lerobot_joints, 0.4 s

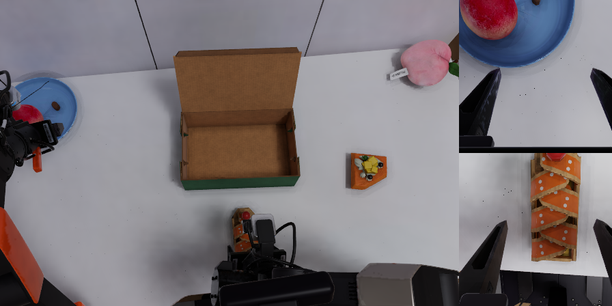R joints 79 110 -81 45 -31 80, 149 0 78, 52 12 -85, -4 -99 -17, 77. L joints 13 109 -89 32 -6 3, 439 417 126, 57 5 -82, 14 -99 4, 83. Camera 74 50 870, 34 -4 -94, -11 -99 0
{"right_j1.pos": 79.5, "right_j2.pos": 109.9, "right_j3.pos": -80.5, "right_j4.pos": 45.1, "right_j5.pos": -31.0, "right_j6.pos": 80.3, "right_grip.pos": 83, "left_j1.pos": 12.8, "left_j2.pos": 108.6, "left_j3.pos": -89.4, "left_j4.pos": 32.1, "left_j5.pos": -5.8, "left_j6.pos": 3.1, "left_grip.pos": 90}

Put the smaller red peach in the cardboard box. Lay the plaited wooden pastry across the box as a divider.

{"right_j1.pos": 79.5, "right_j2.pos": 109.9, "right_j3.pos": -80.5, "right_j4.pos": 45.1, "right_j5.pos": -31.0, "right_j6.pos": 80.3, "right_grip.pos": 84, "left_j1.pos": 16.1, "left_j2.pos": 122.1, "left_j3.pos": -107.2, "left_j4.pos": 37.0, "left_j5.pos": 3.0, "left_j6.pos": -6.1, "left_grip.pos": 100}
